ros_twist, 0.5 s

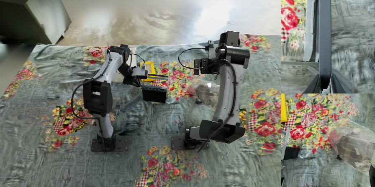R 269 -265 318, 48 0 -88, -2 -100 -1, 98. L 294 55 168, -16 -50 -85, -98 16 9, 14. Camera -192 35 918, 49 1 -87, -2 -100 -2

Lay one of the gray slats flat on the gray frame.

right_twist: {linear: {x: 0.000, y: 0.000, z: 0.000}, angular: {x: 0.00, y: 0.00, z: 0.00}}
right_gripper: {position: 0.098}
left_twist: {linear: {x: 0.004, y: -0.023, z: -0.015}, angular: {x: -0.01, y: 0.00, z: -0.04}}
left_gripper: {position: 0.009}
